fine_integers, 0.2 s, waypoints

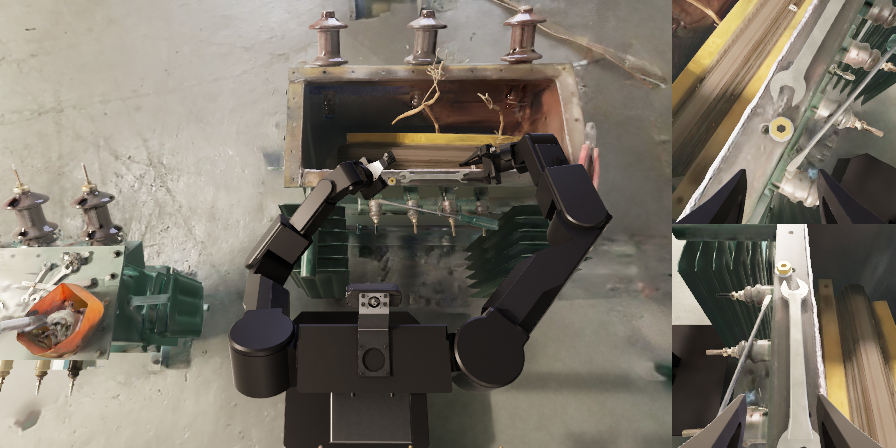R 506 -297 266, -1 82 -57, 100 1 -1, 43. L 483 -57 262, 30 -57 -77, -88 -47 0, 43. Camera -2 54 1350, 31 2 -95, 0 -100 -2
50604,-29708,26613,-16362,-16421,-8445,4260,48288,-5688,26220,22865,-13641,8306,4281

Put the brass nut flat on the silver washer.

50605,-29699,26620,-16361,-16415,-8448,4412,48272,-5510,26313,22825,-13715,8359,4362
